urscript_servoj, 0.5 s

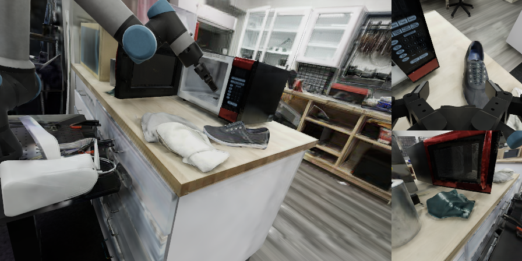R joints -206 -82 118 -173 -96 6, 608 -174 173, 62 -42 -67, -56 -83 0, 85. Camera 130 -659 267, 62 69 -37, 78 -60 19
servoj([-3.5904, -1.4374, 2.0583, -3.0219, -1.6806, 0.1011])
rq_move(0)

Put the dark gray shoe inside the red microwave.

servoj([-3.7136, -1.3236, 2.1015, -3.1847, -1.6251, 0.0510])
